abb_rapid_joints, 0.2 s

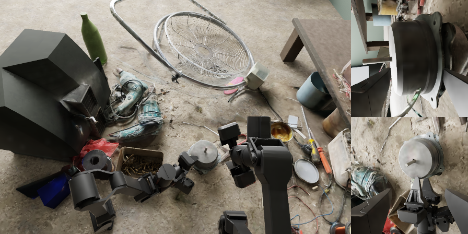R joints 2 59 75 -81 -15 69, 201 -178 254, 41 27 -87, -79 -38 -48, 59. L joints -59 95 20 56 -11 86, 227 -89 83, 64 -71 -31, -21 22 -95, 57. Camera -85 -18 898, 54 2 -84, 7 -100 3
T_ROB_R: MoveAbsJ [2.5,58.8,74.9,-80.5,-14.6,68.7], vmax, fine, tool0;
T_ROB_R: g_MoveTo 59.4;
T_ROB_L: MoveAbsJ [-59.3,95.1,20.3,56.5,-11.2,86.0], vmax, fine, tool0;
T_ROB_L: g_MoveTo 57.2;

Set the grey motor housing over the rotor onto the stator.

T_ROB_R: g_MoveTo 59.8;
T_ROB_L: MoveAbsJ [-60.0,92.4,18.1,55.9,-11.8,85.8], vmax, fine, tool0;
T_ROB_L: g_MoveTo 62.6;
